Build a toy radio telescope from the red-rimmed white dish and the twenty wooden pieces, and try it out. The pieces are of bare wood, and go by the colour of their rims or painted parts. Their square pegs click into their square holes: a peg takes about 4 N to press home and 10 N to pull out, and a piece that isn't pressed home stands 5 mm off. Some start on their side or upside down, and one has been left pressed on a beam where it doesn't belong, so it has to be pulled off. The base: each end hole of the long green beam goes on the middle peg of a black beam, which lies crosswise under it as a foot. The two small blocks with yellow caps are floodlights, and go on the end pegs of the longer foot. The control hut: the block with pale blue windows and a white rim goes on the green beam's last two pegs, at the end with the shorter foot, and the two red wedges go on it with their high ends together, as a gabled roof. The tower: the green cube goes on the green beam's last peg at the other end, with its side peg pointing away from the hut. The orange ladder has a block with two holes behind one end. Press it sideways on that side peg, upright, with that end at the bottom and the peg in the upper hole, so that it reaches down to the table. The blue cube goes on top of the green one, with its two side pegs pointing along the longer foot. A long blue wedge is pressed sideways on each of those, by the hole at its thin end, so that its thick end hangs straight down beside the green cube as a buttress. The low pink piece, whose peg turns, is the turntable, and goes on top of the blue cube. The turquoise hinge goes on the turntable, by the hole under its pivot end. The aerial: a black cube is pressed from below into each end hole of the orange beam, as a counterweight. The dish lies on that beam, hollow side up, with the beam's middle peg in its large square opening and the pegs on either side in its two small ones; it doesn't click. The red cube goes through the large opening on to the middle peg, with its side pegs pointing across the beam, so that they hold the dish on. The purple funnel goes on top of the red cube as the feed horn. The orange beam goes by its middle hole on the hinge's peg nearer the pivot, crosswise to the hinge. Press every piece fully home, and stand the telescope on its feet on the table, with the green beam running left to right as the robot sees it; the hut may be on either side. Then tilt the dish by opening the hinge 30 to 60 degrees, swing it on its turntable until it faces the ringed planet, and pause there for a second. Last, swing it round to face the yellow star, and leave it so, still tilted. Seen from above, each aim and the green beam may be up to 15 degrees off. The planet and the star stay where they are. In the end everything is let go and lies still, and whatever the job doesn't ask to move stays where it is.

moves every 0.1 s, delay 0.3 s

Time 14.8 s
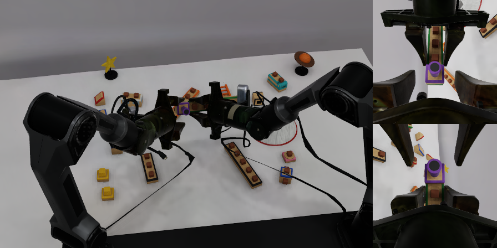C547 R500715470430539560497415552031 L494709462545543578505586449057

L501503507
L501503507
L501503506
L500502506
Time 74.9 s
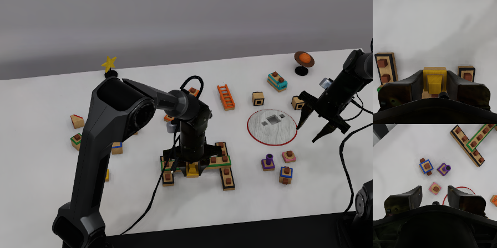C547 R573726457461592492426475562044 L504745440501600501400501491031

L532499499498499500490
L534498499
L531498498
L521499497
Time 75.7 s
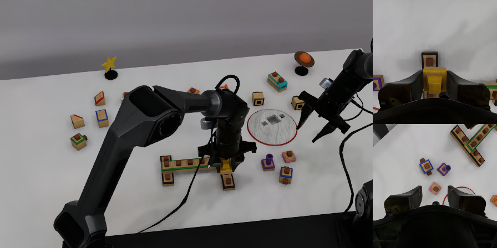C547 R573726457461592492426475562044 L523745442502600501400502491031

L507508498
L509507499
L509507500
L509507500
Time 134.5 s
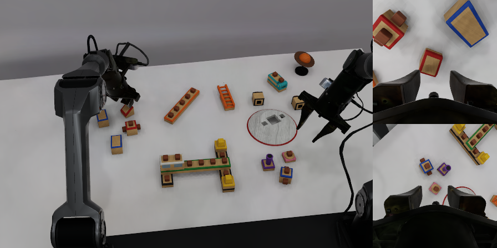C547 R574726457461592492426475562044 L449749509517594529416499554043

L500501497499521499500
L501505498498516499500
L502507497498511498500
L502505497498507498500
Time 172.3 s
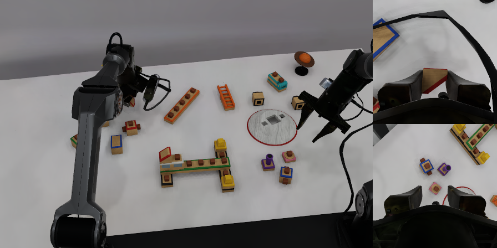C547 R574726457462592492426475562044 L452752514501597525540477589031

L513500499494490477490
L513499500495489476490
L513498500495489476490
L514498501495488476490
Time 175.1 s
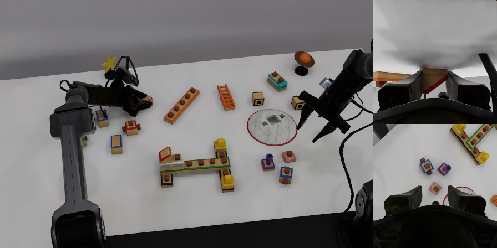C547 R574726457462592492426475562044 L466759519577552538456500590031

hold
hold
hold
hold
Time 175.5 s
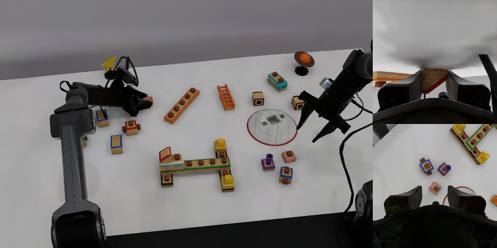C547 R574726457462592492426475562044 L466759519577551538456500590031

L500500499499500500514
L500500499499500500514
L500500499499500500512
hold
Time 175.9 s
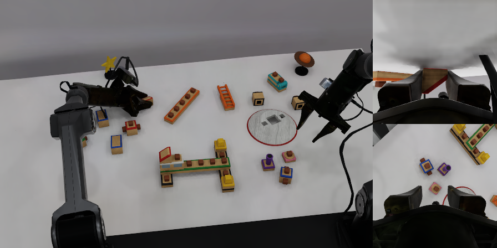C547 R574726457462592492426475562044 L466759519577551538456500590032

hold
hold
hold
L497493499
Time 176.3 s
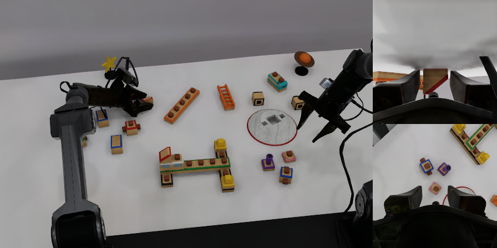C547 R574726457462592492426475562044 L466759519577551538456500590043

L494487497
L490475495
L486464494
L488450495499494501500
L493441497497488501500
L498442500495482502500
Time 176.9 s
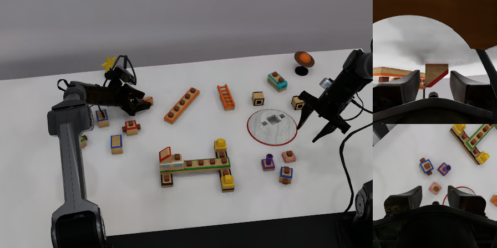C547 R574726457462592492426475562044 L463754518577552538455502589043

L502446504494478502500
L505457505493476502500
L505465505493476502500
L504474504493476502500
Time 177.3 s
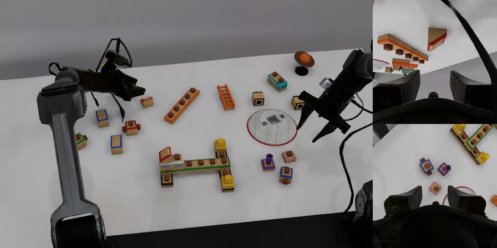C547 R574726457462592492426475562044 L461736516569556546441505581043

L503480504493476502500
L502486503492476502500
L502490503492476502500
L501493503493477503500
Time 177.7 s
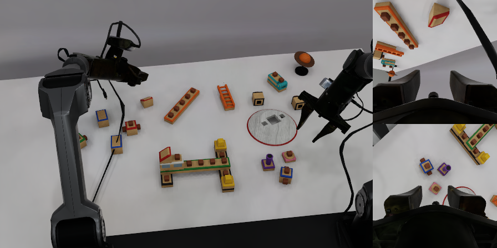C547 R574726457462592492426475562044 L463727517554562557422509562043

L501494503494478503500
L500494503495481503500
L500494503496483502500
L500494504497484502500
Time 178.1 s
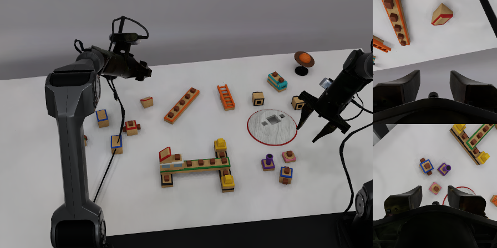C547 R574726457462592492426475562044 L464725517537570561409513540043

L500493505498485502500
L501491506499485502500
L501490508500486502500
L502491508500485502500
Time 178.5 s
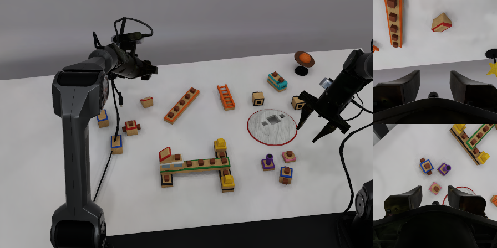C547 R574726457462592492426475562044 L465727516524576560403512522043

L503495506498484502500
L504504504495481502500
L504511503494479503500
L503520502493478503500
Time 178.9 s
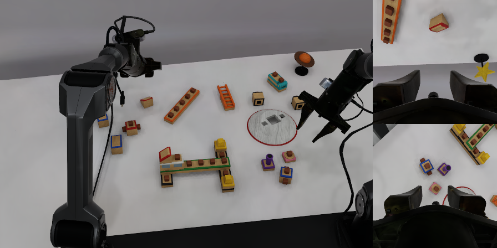C547 R574726457462592492426475562044 L465726517511578561401510505043

L503526502493477503500
L503531502494479502500
L502532501495482502500
L502528501496486502500
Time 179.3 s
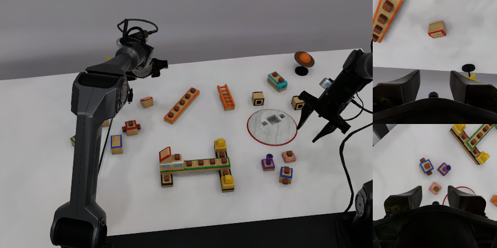C547 R574726457462592492426475562044 L466732517494584555402506480043

L502518502498490502500
L502513503499493501500
L502510505500496501500
L502509505
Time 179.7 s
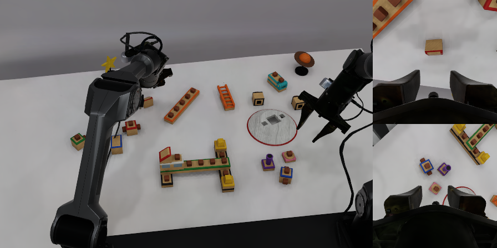C547 R574726457462592492426475562044 L466743517483587547407502462043

L501508504501498501500
L502507504
L502505505
L503505505501499501500
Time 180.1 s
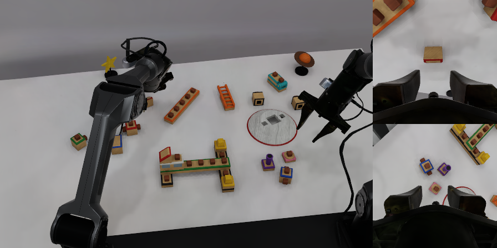C547 R574726457462592492426475562044 L466747517481587545409501458043

L503505505
L503503504
L502500503
L503497503
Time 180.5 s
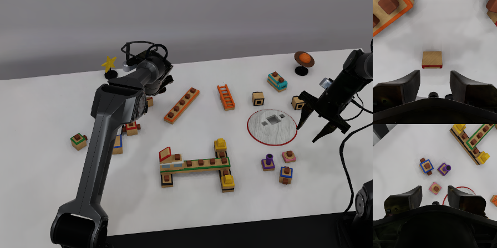C547 R574726457462592492426475562044 L466750517480587544410501457043

L503496504
L503496504
L503496504
L502497502
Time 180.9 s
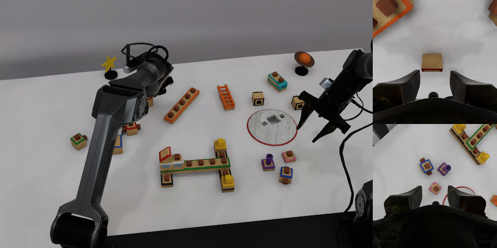C547 R574726457462592492426475562044 L465751517479587544410501456043

L501499501
hold
hold
hold
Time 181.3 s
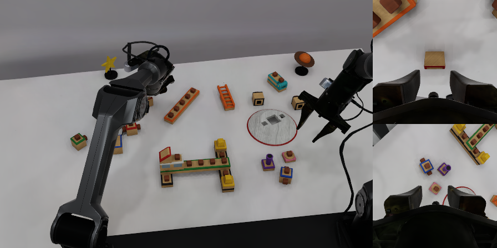C547 R574726457462592492426475562044 L466750518479587545410501457043

L499506502500499500510
L498510503500499500510
L497513504499499500506
L496511502
L496509502
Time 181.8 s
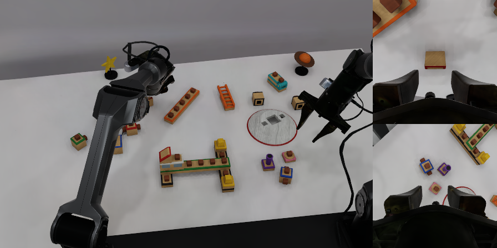C547 R574726457462592492426475562044 L466751519479587545410501457052

L496508502
L495508503
L496507502
L496506502
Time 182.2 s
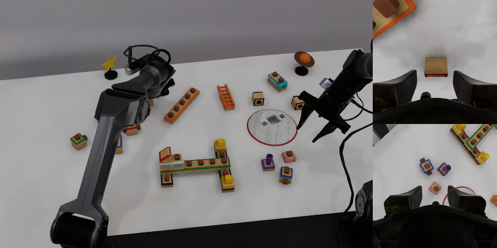C547 R574726457462592492426475562044 L466755519479587545410500456053

L496506503
L497504503
L497502503
L497500503
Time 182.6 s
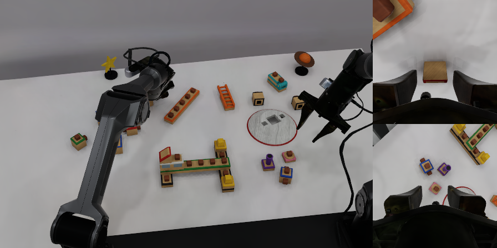C547 R574726457462592492426475562044 L466757519478587544410500456053

L498499503
L498499502
L497500502
L498500502
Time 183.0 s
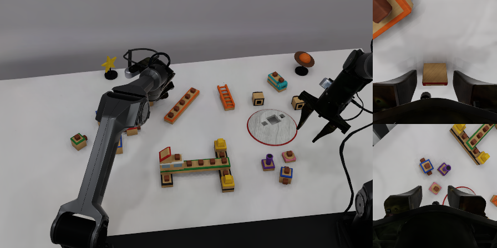C547 R574726457462592492426475562044 L466758519478587544410500456053

hold
hold
hold
hold
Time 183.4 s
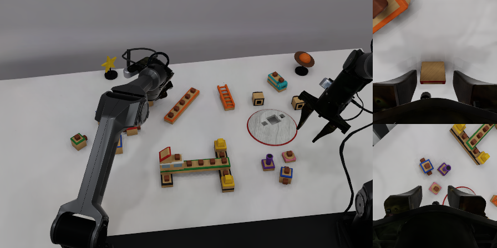C547 R574726457462592492426475562044 L464758520478587544411500455053

hold
hold
hold
L500500499500500500460
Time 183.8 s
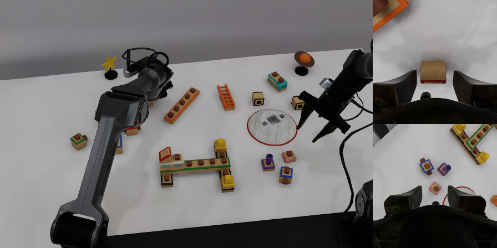C547 R574726457462592492426475562044 L465758520479587544410500456053

L500500499500500500460
L500500499500500500461
L500500499500500500471
L500501499500500500471
L500501499500500500471
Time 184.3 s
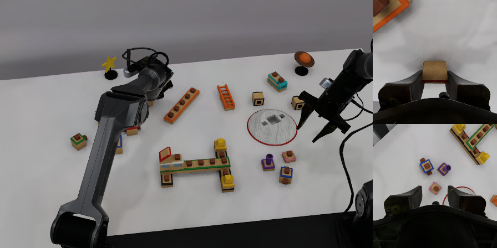C547 R574726457462592492426475562044 L465758520479587545410501456031

L500486499
L499471499
L503459491500507501490
L506454483500513501490
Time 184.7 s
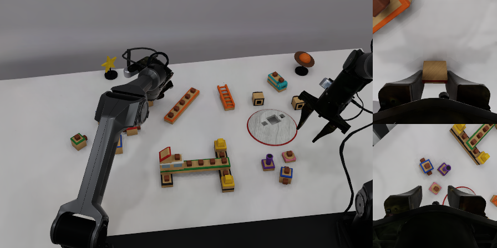C547 R574726457462592492426475562044 L465758520479587545410501456031

L510462476500519501490
L514472475500523500490
L515480473501524500490
L515483473501525500490
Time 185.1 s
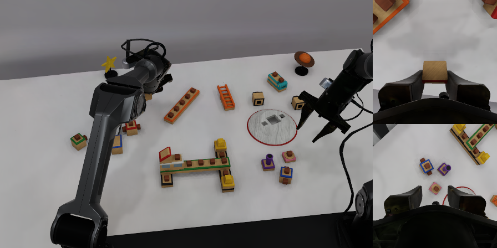C547 R574726457462592492426475562044 L466745515483587546406500466031

L515484474501525500490
L514484475501525500490
L513485474501524500490
L512486474502524500490
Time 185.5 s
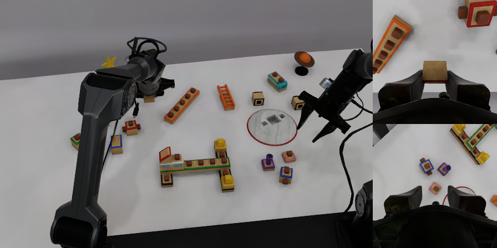C547 R574726457462592492426475562044 L470739505496588548400500493031

L512488474502524500490
L513489474502523499490
L512489475501523499490
L512490475501523500490
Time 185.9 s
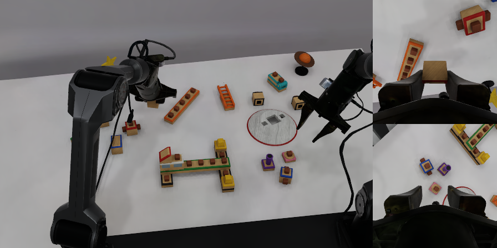C547 R574726457462592492426475562044 L474736496510588547402500521031

L512490475501523500490
L512490473501523500490
L513491471501524500490
L513492469500525500490
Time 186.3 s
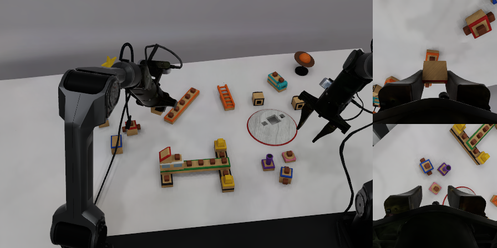C547 R574726457462592492426475562044 L478733487523588543411500546031

L513494468499525500490
L513494468498525499490
L513495467498525499490
L514496466498525499490
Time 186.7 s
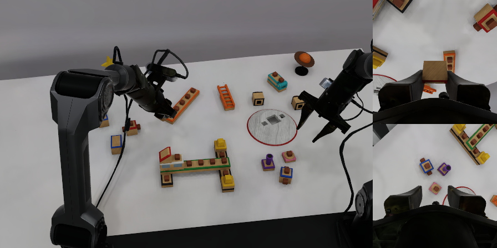C547 R574726457462592492426475562044 L482730478533587537427499568031

L514497466499525499490
L514498466499525499490
L514499465498525499490
L514500465498525499490
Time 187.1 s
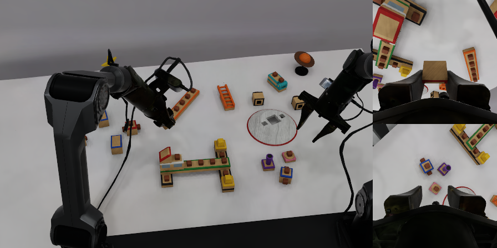C547 R574726457462592492426475562044 L485729469541587527447499585031

L515503465498525499490
L515504467498523499490
L513504474498518499490
L509507482498511499490
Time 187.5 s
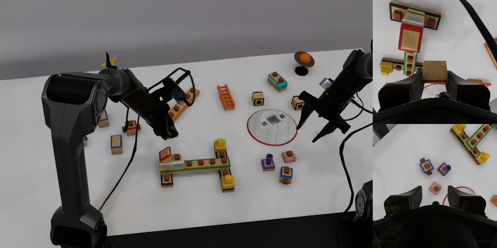C547 R574726457462592492426475562044 L488729459546588515472498596031

L505510488498506499490
L504513491497504498490
L503513493497503499490
L502512495
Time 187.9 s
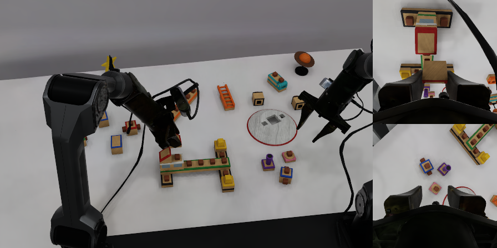C547 R574726457462592492426475562044 L490731454547588508486498599031

L501511497
L502511497
L501513496499501499490
L500512496
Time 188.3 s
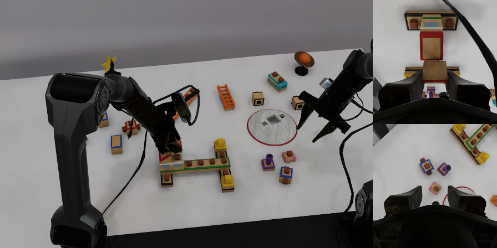C547 R574726457462592492426475562044 L491734452548588506489499599031

L500509496
L500505497
L500503498
L500503498
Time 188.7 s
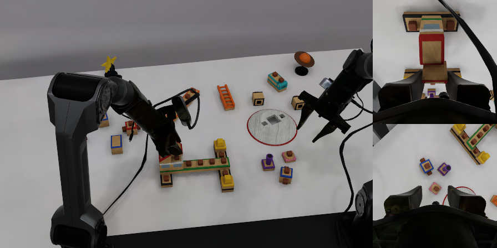C547 R574726457462592492426475562044 L491736452548588506490498599031

L501502498
L501501498
hold
hold
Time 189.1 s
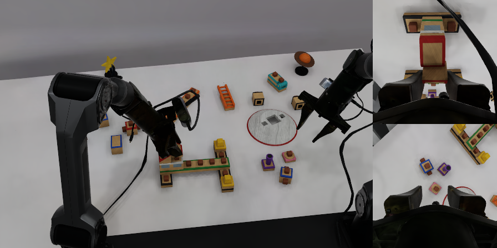C547 R574726457462592492426475562044 L491737452548588506490499600031

hold
L500502498499500499490
L499504498498499499490
L499504498
L499502498
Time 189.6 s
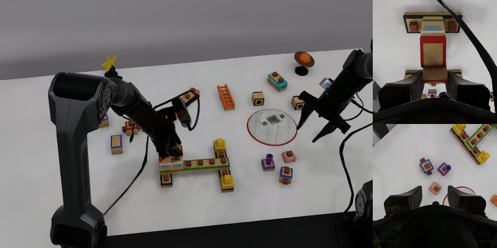C547 R574726457462592492426475562044 L491737452548587505490500599031

L499502498
L499502499
L500502499
L499503499
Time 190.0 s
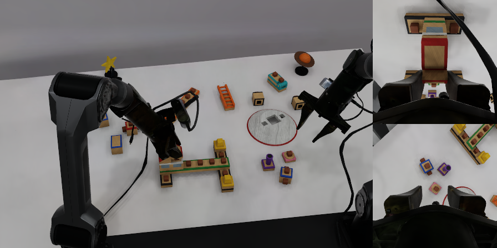C547 R574726457462592492426475562044 L491738452549587505489501599031

L499503499
L500503499
L499503500
L499503500
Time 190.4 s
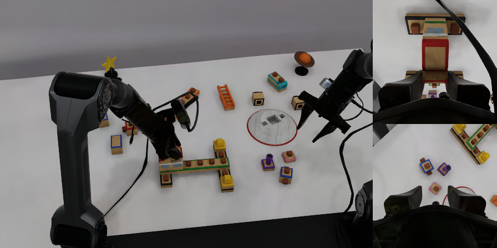C547 R574726457462592492426475562044 L491739451549587504489501599031

L498503500
L499503500
L498503499
L498503499
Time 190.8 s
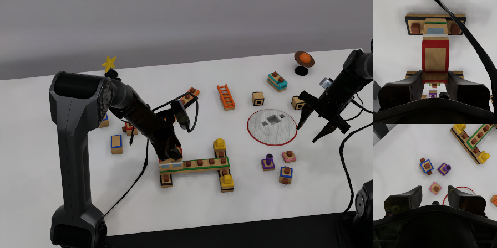C547 R574726457462592492426475562044 L491739451550587504489501599031

L498502500
hold
hold
hold
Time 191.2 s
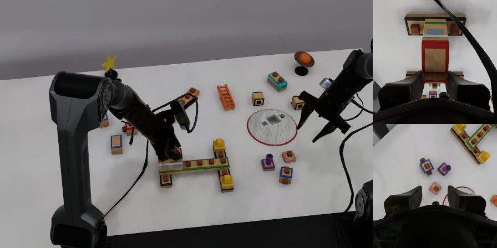C547 R574726457462592492426475562044 L490740451549587504489502599031

L500503501
L500505502
L498514498499501502490
L496521493497501503490
L495524490495500503490
L494524488494498504490
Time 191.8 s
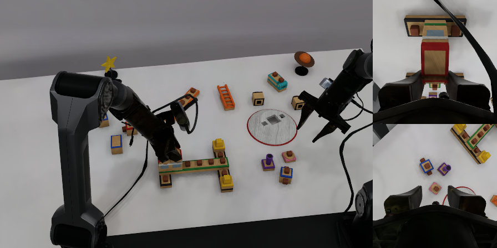C547 R574726457462592492426475562044 L490741451549587504489502599031

L494524488494501504490
L494523488495505504490
L497515493497503502490
L500507497499500501490
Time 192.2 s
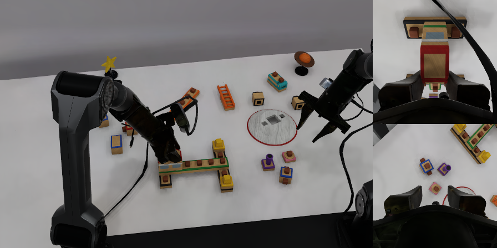C547 R574726457462592492426475562044 L490742451549587504489502599030

L501501500500499500490
L502495502501499500490
L501496502
L501497501
L501497502
L501497502
L501498502
L501497502
L501498502
L501498502
L501498501
